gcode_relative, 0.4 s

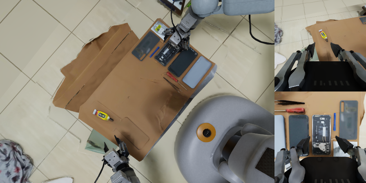R 488 -257 34, 5 40 -91, 99 -12 0, 83. L 483 268 131, 63 -22 -74, -33 -94 0, 52. Camera 476 66 966, 3 -5 -100, -83 -55 0

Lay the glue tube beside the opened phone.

T1 G91 G1 X-0.4 Y-35.9 Z31.4 A0.0 B0.0 C-0.1 S83.6
T2 G91 G1 X27.3 Y-15.6 Z-18.0 A0.8 B2.0 C7.1 S50.6
